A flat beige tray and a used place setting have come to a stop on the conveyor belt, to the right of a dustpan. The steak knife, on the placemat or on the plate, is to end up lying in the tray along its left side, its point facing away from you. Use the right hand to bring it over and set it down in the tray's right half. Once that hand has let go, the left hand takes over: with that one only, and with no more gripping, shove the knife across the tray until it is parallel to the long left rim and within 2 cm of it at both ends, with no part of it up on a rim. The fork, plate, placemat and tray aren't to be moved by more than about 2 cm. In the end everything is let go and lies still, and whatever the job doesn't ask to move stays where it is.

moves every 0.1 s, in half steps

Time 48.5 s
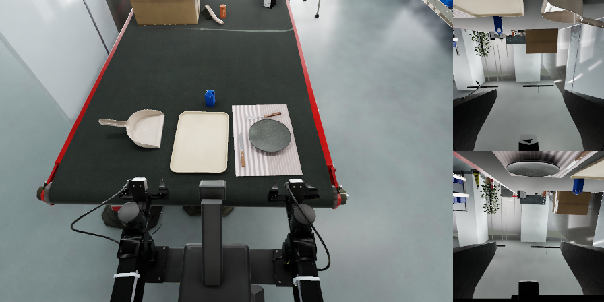C555 R553695356500507600400504500085 L428695358501507600400498501086

R484512523489500499491
R469524545478498500491
R483504534489502499500
R484482541497504501492
R473488554490502502492
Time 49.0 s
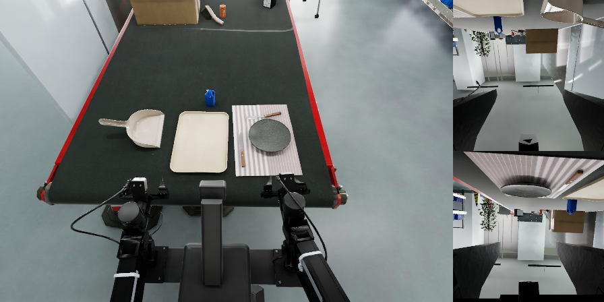C555 R548703362499523597400505497073 L428695358501507600400498501086

R464500563483502503495
R465498565483502503491
R463502564481502502491
R463508564481502502495
R463514564479502503491
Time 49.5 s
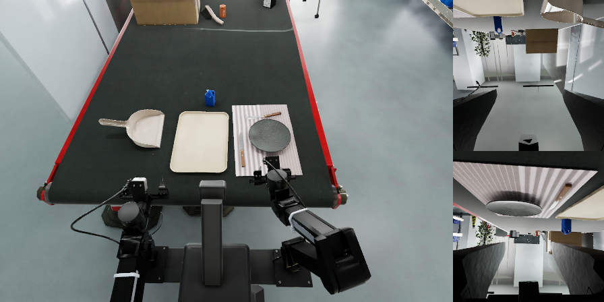C555 R538710377498545589400504495059 L428695358501507600400498501086

R463516564477502502492
R462516564477500502500
R463520562475500501491
R460522563475500501491
R461522561475500501495
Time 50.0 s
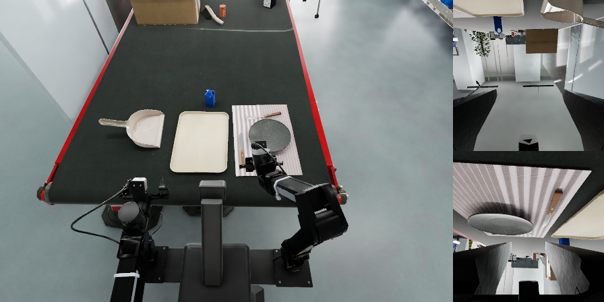C555 R530716389498562579400503495045 L428695358501507600400498501086

R459526560472500502494
R459528560472500502495
R460532558472500502500
R476518535482498500500
R478526531485498499500
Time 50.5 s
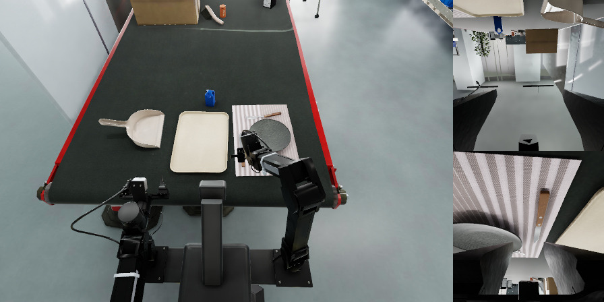C555 R522723401497577564400502493040 L428695358501507600400498501086

R476532539485500499500
R473536540484500501500
R478530531486500502500
R486516524493500501500
R489516517496500500500
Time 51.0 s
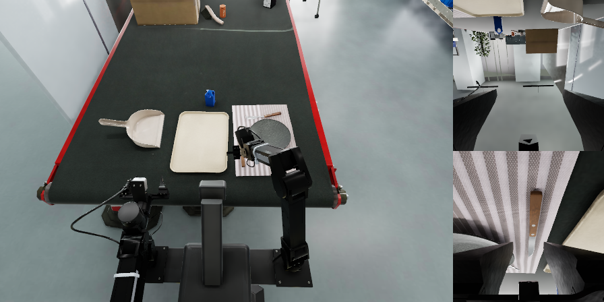C555 R517731407497583555400501493040 L428695358501507600400498501086

R492516516
R493516514497500501500
R493512514
R492510516
R492510516
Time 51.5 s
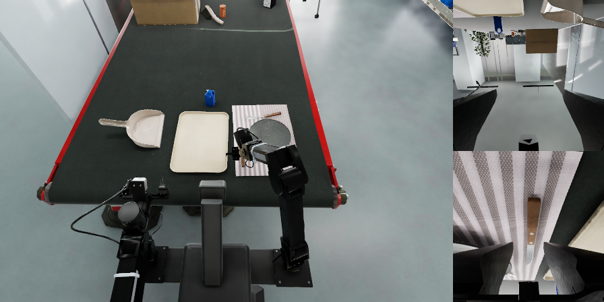C555 R517736408497585552400501493040 L428695358501507600400498501086

R494510517499500502500
R494506517
R494502513
R497498510
R497496510
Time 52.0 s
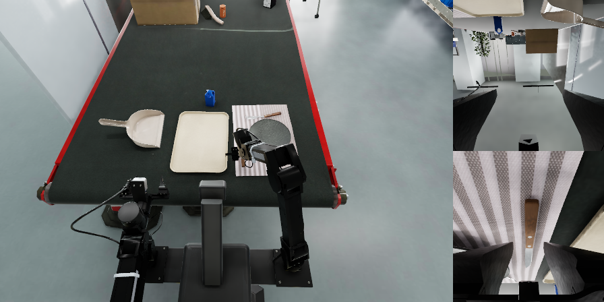C555 R516738409497586552400501492040 L428695358501507600400498501086

R497496510
R497498510
R498500508
R500500504
hold
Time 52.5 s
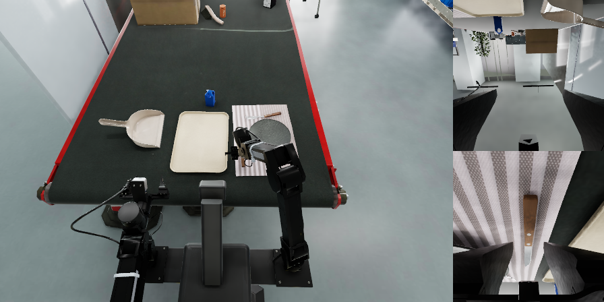C555 R515738410496585552400500493040 L428695358501507600400498501086

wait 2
R496514503
R493528505502498501500
R493528505
R495520502
R498510499503500499485
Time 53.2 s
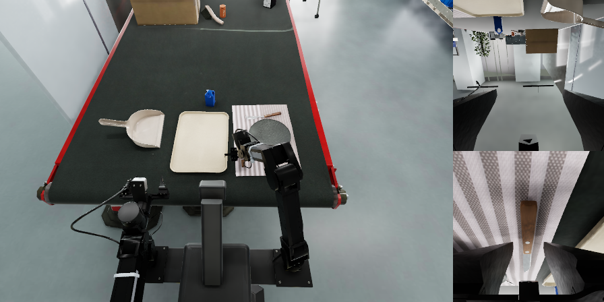C555 R515742411496585553400500493037 L428695358501507600400498501086

R499506497501500498485
R500504500501500498492
R501504498
R501502498
hold
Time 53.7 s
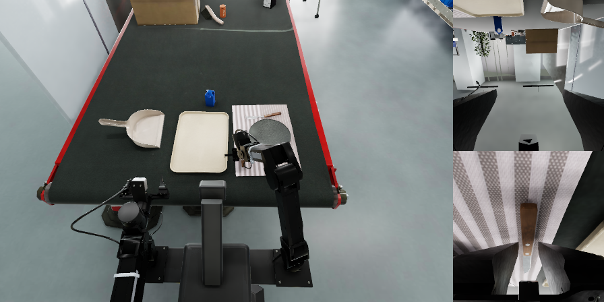C555 R515742411496585553400500493026 L428695358501507600400498501086

R499500497500500500474
R500500500500500500474
R500500500500500500486
R500500500500500500486
R500500500500500500486
R500490500
R500482500
R500464500
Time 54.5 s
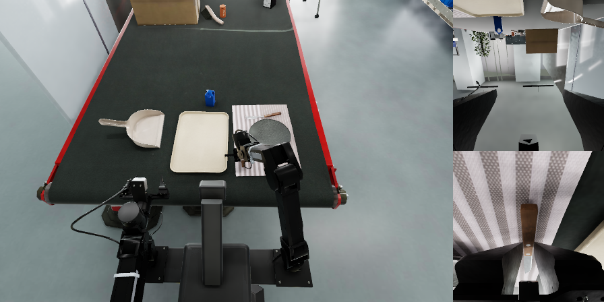C555 R515741410497585552400501493014 L428695358501507600400498501086

R499448502
R497446505
R498454504
R499472502
R499484502
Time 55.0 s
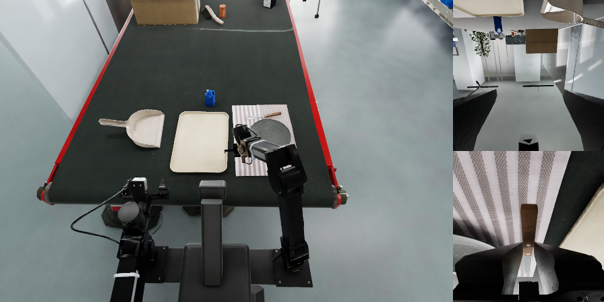C555 R515733411497585553400501492014 L428695358501507600400498501086

R499492502
R498492504
R498490504
R498490504
R498492504
R498496504
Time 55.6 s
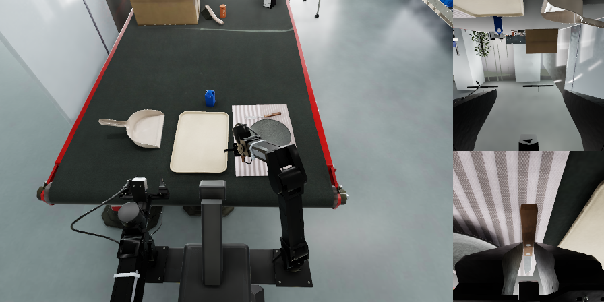C555 R515732411496585553400500492014 L428695358501507600400498501086

R501498503
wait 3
R476486508
R451474513500502500490
R432476515
R432492511496506500490
